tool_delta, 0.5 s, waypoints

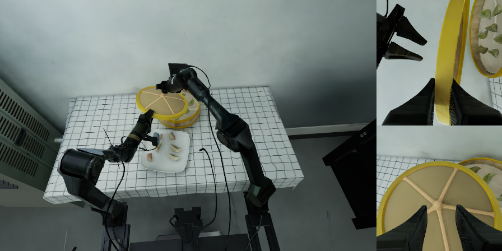R -109 662 640, -43 76 48, 90 31 32, 36. L -179 711 536, 39 -1 92, -12 99 6, 14. Camera 916, -1 83 55, 100 2 0

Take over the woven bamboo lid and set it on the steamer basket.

R483494548499501499499 L500500500500500500486
